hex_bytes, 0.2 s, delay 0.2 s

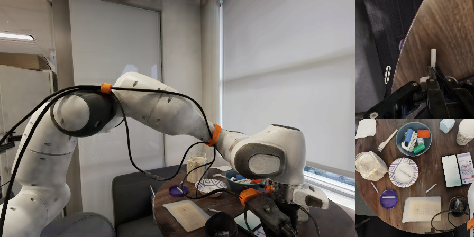R 260 398 427, -1 100 0, -26 0 96, 6. Camera 411, 0 7 100, 100 2 0

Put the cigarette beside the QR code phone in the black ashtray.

8398326A4800800800FF9
